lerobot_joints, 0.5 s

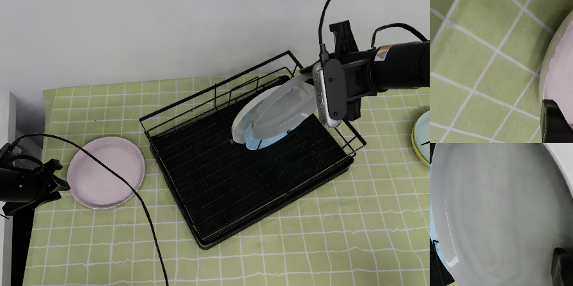R joints 15 92 -91 24 54 -105, 403 -118 303, 53 45 -71, 73 19 66, 9. L joints 31 103 -62 -28 56 13, 318 386 66, 18 -32 -93, 52 -77 37, 22. Camera 89 66 732, 42 -4 -91, -8 -100 0
{"right_j1.pos": 15.4, "right_j2.pos": 92.1, "right_j3.pos": -91.0, "right_j4.pos": 24.1, "right_j5.pos": 53.9, "right_j6.pos": -104.7, "right_grip.pos": 9, "left_j1.pos": 30.8, "left_j2.pos": 103.4, "left_j3.pos": -61.6, "left_j4.pos": -27.9, "left_j5.pos": 55.6, "left_j6.pos": 13.4, "left_grip.pos": 22}

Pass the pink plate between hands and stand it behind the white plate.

{"right_j1.pos": 16.5, "right_j2.pos": 91.7, "right_j3.pos": -86.2, "right_j4.pos": 22.5, "right_j5.pos": 49.2, "right_j6.pos": -105.5, "right_grip.pos": 0, "left_j1.pos": 30.7, "left_j2.pos": 106.7, "left_j3.pos": -59.2, "left_j4.pos": -30.1, "left_j5.pos": 50.5, "left_j6.pos": 16.8, "left_grip.pos": 22}
